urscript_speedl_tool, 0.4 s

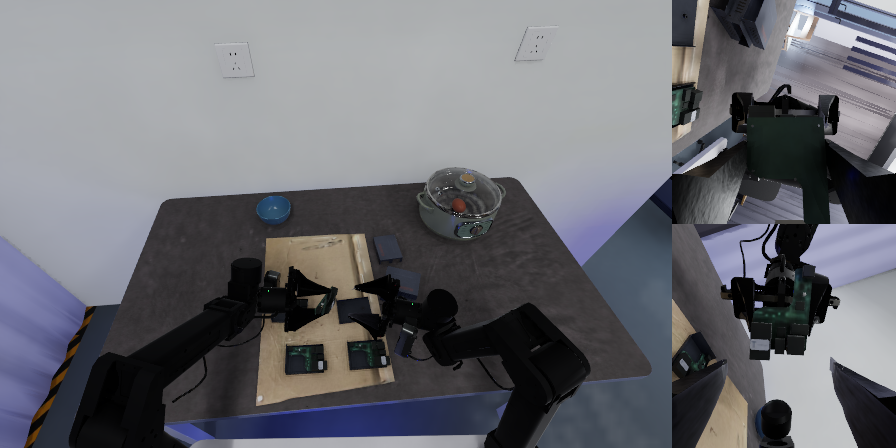R 39 667 356, -98 -9 18, 15 -94 30, 85. L -35 654 350, 98 18 7, 14 -93 34, 61. Camera 837, -1 74 67, 100 1 0

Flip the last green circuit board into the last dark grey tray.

speedl(in_tool([0.000, 0.000, 0.000, 0.00, 0.00, 0.00]), a=5) # right
rq_move(13) # right
speedl(in_tool([0.000, -0.001, 0.000, 0.00, 0.00, 0.00]), a=5) # left
rq_move(200) # left
